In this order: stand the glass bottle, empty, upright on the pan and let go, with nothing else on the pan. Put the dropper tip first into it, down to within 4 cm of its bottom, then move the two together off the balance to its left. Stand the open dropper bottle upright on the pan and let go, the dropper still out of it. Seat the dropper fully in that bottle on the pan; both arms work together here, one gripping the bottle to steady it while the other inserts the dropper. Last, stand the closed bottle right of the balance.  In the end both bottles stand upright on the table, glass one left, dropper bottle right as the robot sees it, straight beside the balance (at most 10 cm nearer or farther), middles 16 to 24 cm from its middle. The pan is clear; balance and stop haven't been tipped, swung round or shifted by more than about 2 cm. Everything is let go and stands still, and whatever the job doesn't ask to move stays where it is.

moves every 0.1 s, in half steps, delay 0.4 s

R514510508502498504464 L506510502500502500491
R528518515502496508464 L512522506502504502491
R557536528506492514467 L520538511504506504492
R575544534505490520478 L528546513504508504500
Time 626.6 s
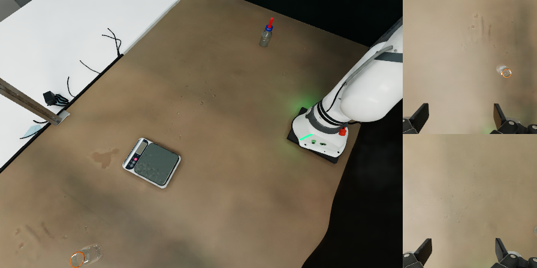C567 R499585412500600496555503584091e597523345 L369581190505600497565499576090e463522120

R591558541507488524489 L534560515506510504500
R595562545507486526500 L537568519506512504500
R595564545509486526500 L541576519508512504500
R593562545509486526500 L541574519508512506500
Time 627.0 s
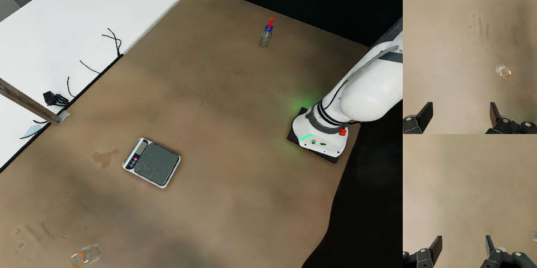C567 R509591418492600499550505586056e605522341 L373588191503600499568499573081e466522118

R595562545509486526500 L541576519508512506500
R595560547509486526500 L541576519506514506500
R593560547509486526500 L541576521506514506500
R591560547507486526500 L539574521508512506500
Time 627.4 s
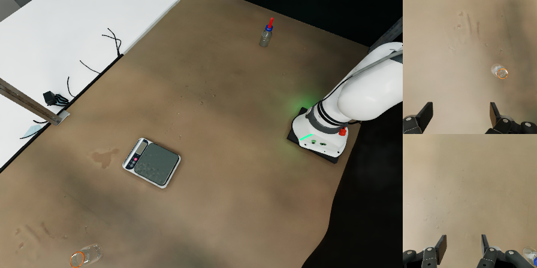C567 R529604428474597503540508591054e619521333 L381603196501600503575498567081e472521116

R591560547507486526500 L541576519508512504500
R591558549509484526500 L541574519508514504500
R589560548509484526500 L541574521508514504500
R589560550507486526500 L541576523508512506500
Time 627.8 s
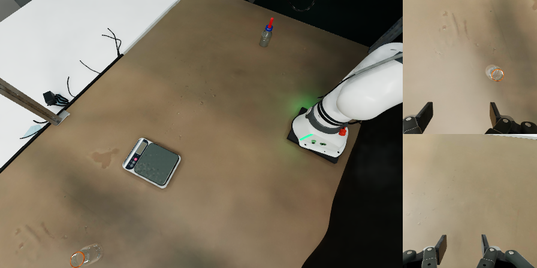C567 R550617438457590505529508595054e627521332 L389619200497600507581498559081e476520114

R587558550507486526500 L537576521506512506500
R585554552509486524500 L537574523506512506500
R573548546507488520500 L533564519506510504500
R563542540505488518500 L530558517506510504500
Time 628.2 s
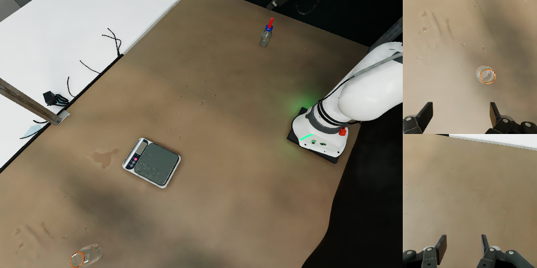C567 R570630448440580505518507598054e626522341 L398635204495599512586498550081e476520115

R551534533506490516500 L522544513506508502500
R553532533506492516500 L518534512504506502500
R541522525506494512500 L512524508
R531518521504494510500 L512518506502504502500
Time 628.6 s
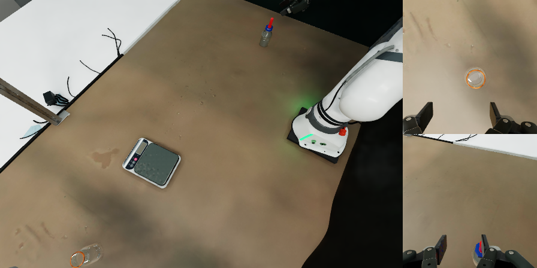C567 R587640456429570503508504600054e613525358 L405649208493598516590500543081e474521118

R518512514502496506500 L508514504
R516510512502496506500 L506514504
R508506506 L504508504
L502504502
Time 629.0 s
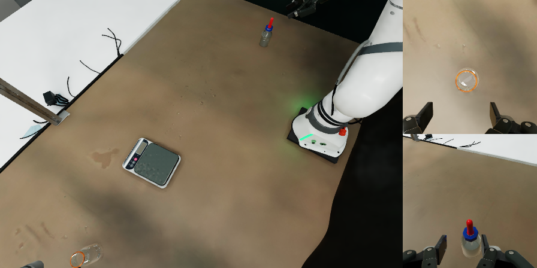C567 R596646461423564502504501600054e603532373 L408654210492598518592500540081e471521121

R496498502 L500498500
R498498502
hold
hold
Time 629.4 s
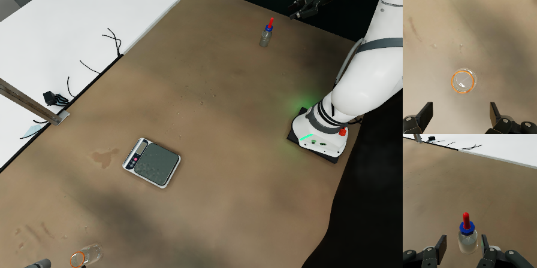C567 R599648463421561501501500600054e603535378 L409656210492598519592500540081e470522122

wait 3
R478504499498500498486 L494514512500502500490
R456510501498500494486 L487528524500502500490
R432522500500500492488 L481552535502500500492
R424532500500502492500 L479564535
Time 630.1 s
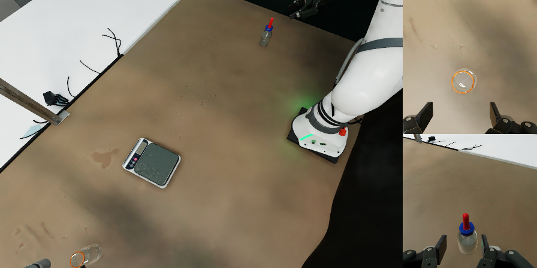C567 R598647463421561501501500600054e603535378 L409656211492598519592500540081e470522122

R444534498 L485554522
R464528501 L490538512
R484518504500500502460 L496520506500500500460
R488516502502498500460 L498518506500500500460
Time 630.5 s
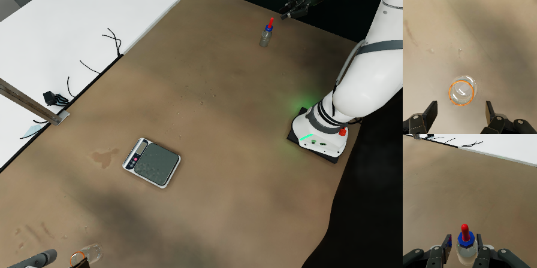C567 R588650463423564501501501600040e600534376 L407663215492598519592500539071e464524127

R494510502502498500463 L496512506500500500460
R498504502500500500474 L496506504500500500460
R502502502500500500484 L498500502500500500460
R502502500500500500490 L498500502500500500460
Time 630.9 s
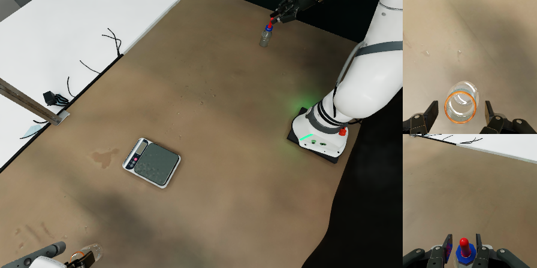C567 R581655463424565501502501600033e597535376 L406670217492598519592500539064e457527133

R500502500500500500491 L498500502500500500460
R500502500500500500492 L498500500500500500460
R500502500500500500492
hold
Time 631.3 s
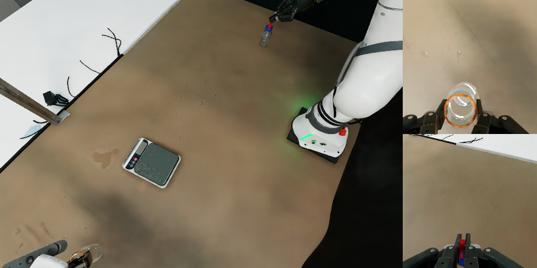C567 R580656463424565501502500600009e597535376 L406671217492598519592500539045e456528134

R500478500 L500492500
R498458500 L500482502
R496422500 L502470502
R498408498 L504462502
R498410496 L508466506
R498420494 L510470510500504500490
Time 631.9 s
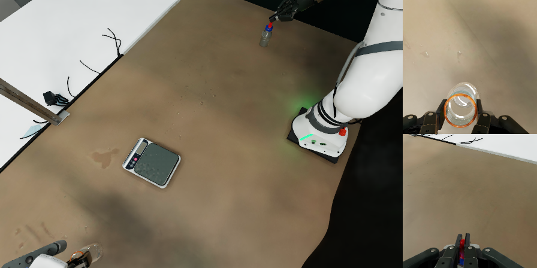C567 R580653463424565501502500600008e598534374 L405670218492598519592500539045e457527133

R494446488498498498492 L515476522500506500490
R490462484 L521478531500506498490
R471478461500490500492 L529482543500508498490
R452482441500486500492 L533486551500508500490
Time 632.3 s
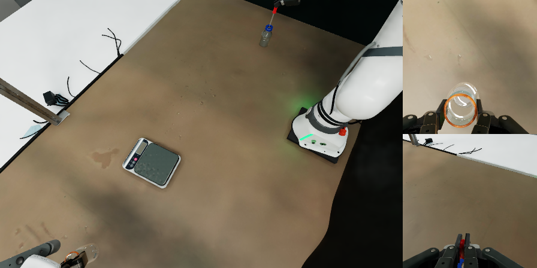C567 R579634463423564501502500600008e605527364 L406663219492598519593500538045e460525130

R432486416500480500492 L534494557500510500490
R425492406500478500492 L534498559500510500490
R421496398500476500492 L534500561500510500490
R423498402500478498492 L536498561500512500490
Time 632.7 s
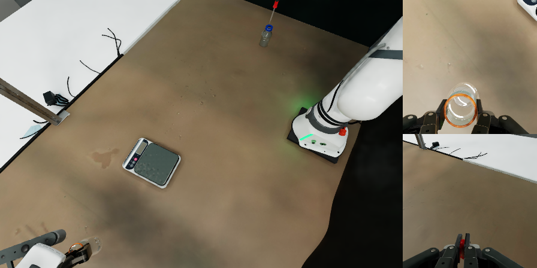C567 R573628456423564495495501600008e612524356 L412659228493598520595500532045e461526131

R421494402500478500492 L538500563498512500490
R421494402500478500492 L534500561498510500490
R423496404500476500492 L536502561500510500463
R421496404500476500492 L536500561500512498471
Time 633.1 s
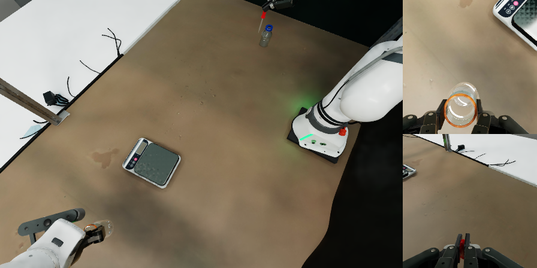C567 R558628438425564483479501598008e620522348 L419659239495598521597500525045e460527136

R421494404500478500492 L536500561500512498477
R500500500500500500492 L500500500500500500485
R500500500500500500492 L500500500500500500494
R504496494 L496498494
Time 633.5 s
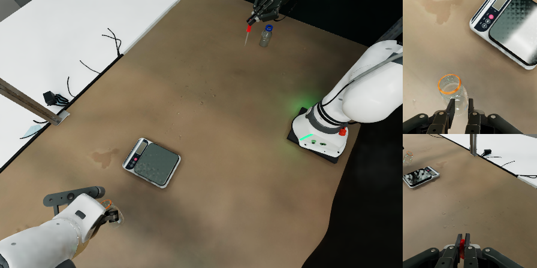C567 R539627414430563467459501591008e625521342 L428659253497598521599500515016e458530142

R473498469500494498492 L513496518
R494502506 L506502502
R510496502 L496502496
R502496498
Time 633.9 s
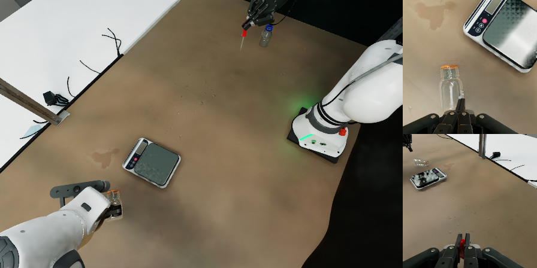C567 R535626408431562463454502589008e625521341 L429658256497598521599500513000e457532144

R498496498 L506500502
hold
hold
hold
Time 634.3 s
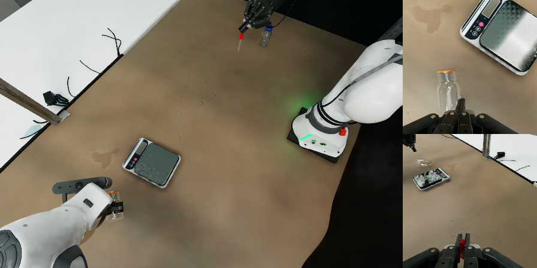C567 R535627409431563464455502589008e625521341 L429659256498598521599500513000e457532145

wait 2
L496504498492500498540
L492510498484498498540
L486518500472496495540
L484524502466496495540
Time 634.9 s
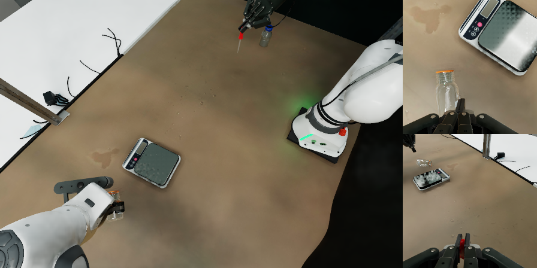C567 R535627409431563465455501589008e625521341 L430659256498598521599500513000e457532145

L482528498458496493540
L478528497454496491540
L478526499454496491540
L478526501458496493540
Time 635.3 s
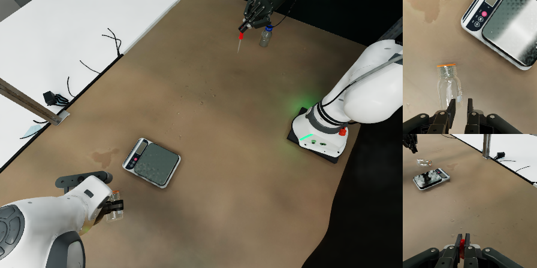C567 R535627409431563465455501589008e626521341 L428661255500600507599499515026e454536149

L482526500462496495532
L484526500464496495523
L484530502468496495515
L484536502472498495505
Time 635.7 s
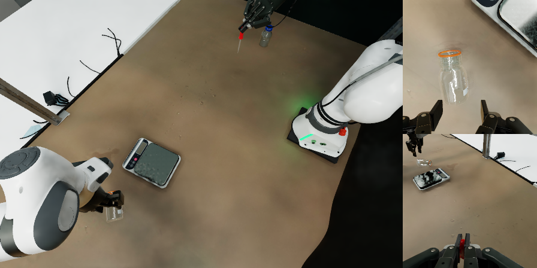C567 R535627409431563465455501589008e626521341 L424667253507597475598498519062e449550163

L488548502482500496500
L492556502488500498500
L496548500
L498536500
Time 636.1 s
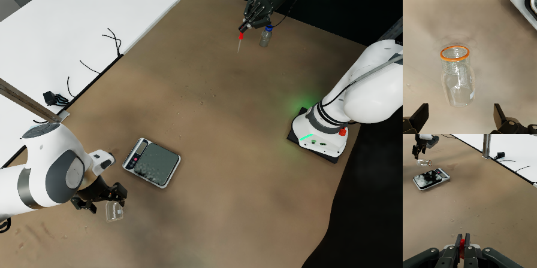C567 R535627409431563465455501589008e626521341 L421675252512586451597499522090e446572176

L498520502500500500460
L498516502500500500460
L498510502500500500460
L500504500500500500460
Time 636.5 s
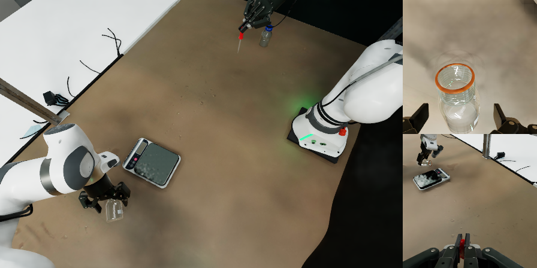C567 R535627409431563465455501589008e626521341 L421685252513583447597499523090e446587181

L500500500500502500460
L500500500500502500460
L500502500500500500460
L500500500500500500460
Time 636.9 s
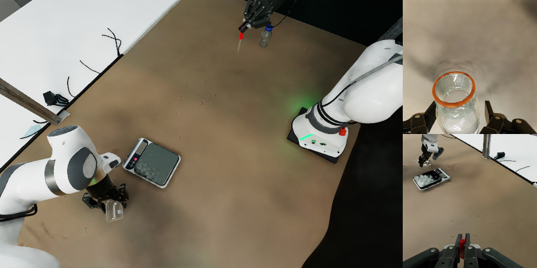C567 R535627409431563465455501589009e626521341 L420687252513584447597499523059e446588182

hold
R488500486500496500492 L500478500
R477500471500492500492 L500454500
R457500451500488500492 L508428506508502498490
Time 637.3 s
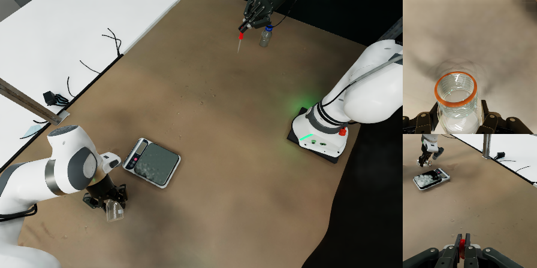C567 R535627409431563465455501589009e625521340 L420687252513584447597499523058e447587182

R448500443500486500492 L516420512514506498490
R434498428500484502491 L525440523528510497490
R428498422500482502491 L533462533538512495490
R424498416500480502491 L541486539548514493490
R424498418502480500491 L541492539550516493490
